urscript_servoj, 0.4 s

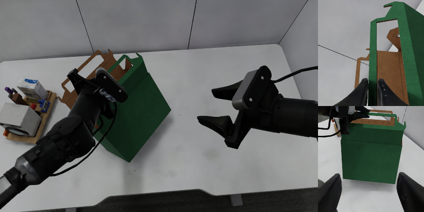R joints 13 62 -78 39 68 -46, 226 -129 406, 45 72 -53, 84 -54 0, 61. L joints -41 81 -65 60 41 -18, 368 120 300, 87 -7 -48, -44 -54 -72, 9. Camera 12 -15 845, 45 -2 -89, -5 -100 0
servoj([0.2236, 1.0856, -1.3529, 0.6849, 1.1894, -0.8009]) # right
rq_move(100) # right
servoj([-0.7229, 1.4210, -1.1344, 1.0465, 0.7190, -0.3168]) # left
rq_move(231) # left

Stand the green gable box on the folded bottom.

rq_move(101) # right
servoj([-0.8907, 1.4604, -1.1303, 1.1142, 0.8314, -0.4651]) # left
rq_move(255) # left
